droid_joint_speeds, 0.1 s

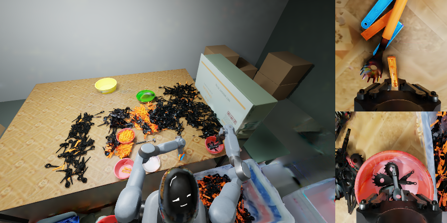R joints 6 55 -20 38 148 -14 78, 671 -426 109, 18 3 -98, -97 -17 -18, 24. L joints -15 -90 80 -48 34 -6 51, 675 -42 11, 46 2 -89, -23 97 -9, 14. Camera -109 45 1310, 70 2 -71, 7 -100 3

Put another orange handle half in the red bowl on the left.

[0.03, -0.01, 0.02, 0.03, 0.00, 0.00, 0.01, 0.76, -0.11, 0.08, -0.03, -0.22, -0.06, 0.01, 0.12, 1.00]
